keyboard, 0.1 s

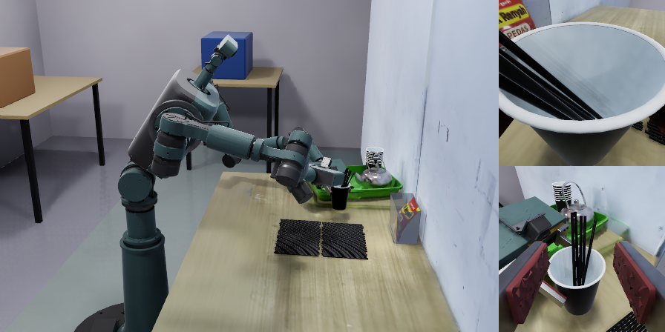R 293 691 1819, 61 26 75, 78 1 -63, 40. L 322 777 1875, 34 34 -88, -93 0 -36, 67. Base. Camera 881, 0 34 94, 100 0 0

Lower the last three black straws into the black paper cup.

R> a1 r3 s2 L> r4 w2 x1
